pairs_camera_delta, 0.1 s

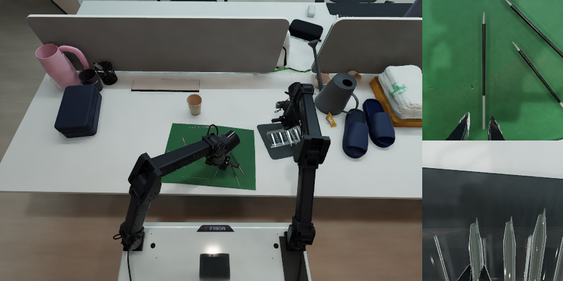R 347 -55 1073, -3 54 84, 98 -13 12, 8. L 30 100 976, 6 33 94, 92 34 -18, 17. Camera 958, 0 -49 -87

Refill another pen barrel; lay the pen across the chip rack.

R: position x=+4 y=+0 z=+2 rotation rx=-0.2 ry=+0.3 rz=-3.5 grip=-8 | L: position x=+0 y=+0 z=+0 grip=+1
